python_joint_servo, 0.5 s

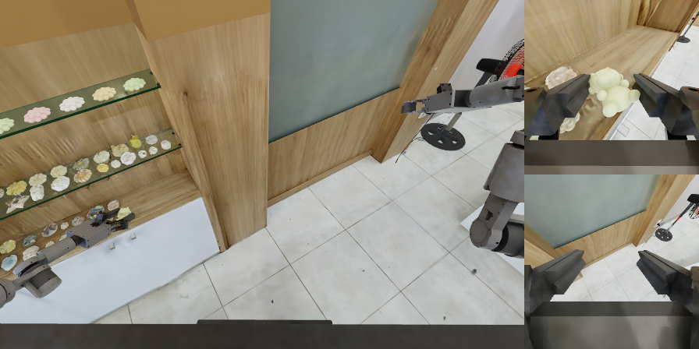R joints 131 -74 -61 -107 10 106 -6, 738 -465 507, 73 -2 -68, -2 -100 1, 74. L joints 91 72 -76 -47 1 -19 -30, 626 566 89, 80 -28 -52, -33 -94 0, 57. Torso joints 44. Base. Camera 106 2 967, 64 1 -77, 0 -100 -1
right.servo_j([2.282, -1.283, -1.071, -1.875, 0.176, 1.843, -0.100])
right.gripper.move(0.074)
left.servo_j([1.586, 1.249, -1.319, -0.817, 0.021, -0.330, -0.524])
left.gripper.move(0.057)
torso.move(0.044)
base.move(0.000, 0.000, 0.000)

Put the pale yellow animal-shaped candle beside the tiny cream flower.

left.servo_j([1.587, 1.249, -1.319, -0.816, 0.021, -0.331, -0.524])
left.gripper.move(0.074)
